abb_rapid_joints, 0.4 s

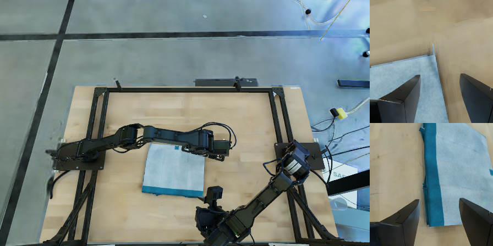R joints 43 130 103 -55 47 36, -213 -32 96, 48 55 -68, 86 -14 49, 38. L joints -2 143 126 -64 -14 -74, 17 -65 44, 23 -16 -96, -29 -95 9, 38. Camera -298 38 1049, 41 -1 -91, -1 -100 1
T_ROB_R: MoveAbsJ [43.0,130.2,103.1,-54.5,46.6,36.2], vmax, fine, tool0;
T_ROB_R: g_MoveTo 38.1;
T_ROB_L: MoveAbsJ [-1.5,143.0,126.2,-63.6,-14.3,-74.4], vmax, fine, tool0;
T_ROB_L: g_MoveTo 37.7;

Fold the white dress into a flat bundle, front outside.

T_ROB_R: g_MoveTo 38.5;
T_ROB_L: MoveAbsJ [-1.6,144.5,127.2,-63.7,-14.3,-74.5], vmax, fine, tool0;
T_ROB_L: g_MoveTo 38.1;
